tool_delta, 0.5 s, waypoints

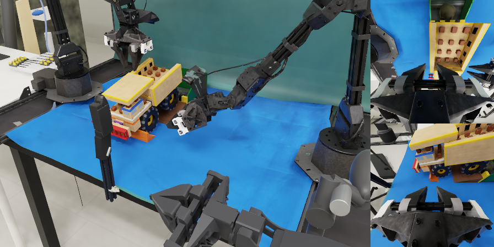R -36 459 785, -78 50 38, 46 4 89, 24. L -172 356 961, 2 100 8, 87 2 -50, 31. Camera 546, 0 51 86, 100 0 0

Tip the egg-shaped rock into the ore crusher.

R495499478501499499501 L499503484498499501501
